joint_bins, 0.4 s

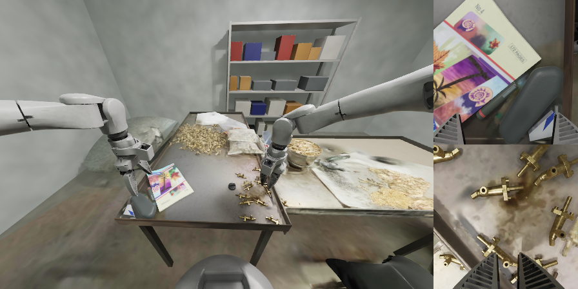R joints 71 -46 -144 -105 14 4 56, 478 -227 41, 0 1 -100, 66 75 0, 23. L joints -84 79 141 -118 -10 32 -78, 434 366 121, 0 0 -100, -100 6 0, 110. Base. Camera 48 25 573, 84 0 -54, -1 -100 -1

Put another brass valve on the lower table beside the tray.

126 129 128 129 127 127 127 0 128 128 128 128 128 128 128 233 128 128 128
